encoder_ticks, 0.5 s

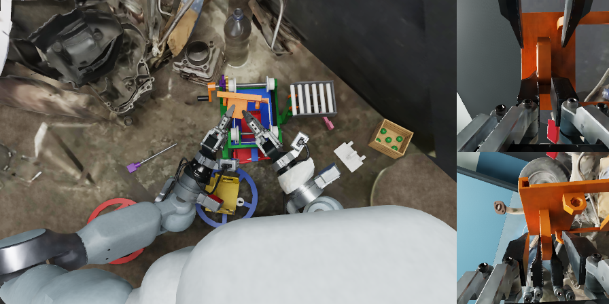R joints -91 62 0 109 80 14 -22, 370 -20 375, 85 52 8, 26 -27 -93, 34. L joints 47 -48 54 -89 42 23 -65, 389 11 371, 75 -55 37, 26 -27 -93, 10. Camera 104 48 1194, 22 -2 -98, -9 -100 0
1018,2757,2052,3291,2954,2202,1797,34,2581,1499,2658,1032,2521,2308,1312,10

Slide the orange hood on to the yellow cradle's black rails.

1043,2770,2045,3282,2950,2191,1814,35,2581,1499,2658,1032,2521,2308,1312,0
